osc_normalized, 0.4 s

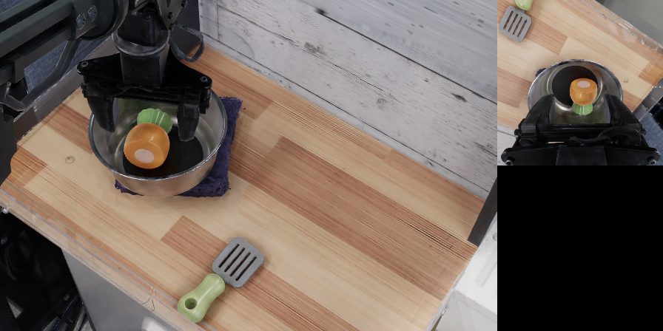R 315 120 89, -2 5 -100, -50 87 6, 51. Camera 48 -178 606, 45 33 -83, 59 -80 0

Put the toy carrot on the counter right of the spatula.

[0.007, 0.028, -0.189, 0.000, 0.000, 0.000, -1.00]
